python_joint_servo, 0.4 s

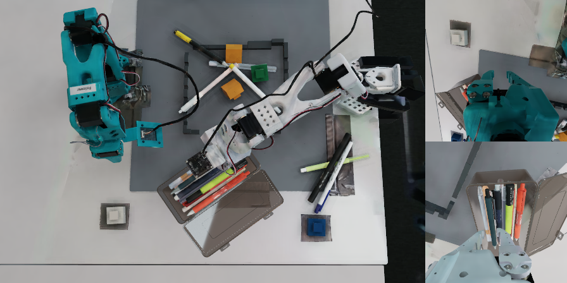R joints -31 23 -20 64 94, -171 14 77, -22 33 -92, -82 -57 -1, 15. L joints 83 -27 19 88 -1, -169 188 113, -16 -1 -99, 97 18 -16, 18. Camera -255 -14 863, 15 5 -99, 6 -100 -4
right.servo_j([-0.536, 0.402, -0.341, 1.111, 1.642])
right.gripper.move(0.015)
left.servo_j([1.448, -0.466, 0.337, 1.537, -0.019])
left.gripper.move(0.018)

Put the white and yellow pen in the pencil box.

right.servo_j([-0.433, -0.104, 0.306, 0.971, 1.511])
left.gripper.move(0.019)
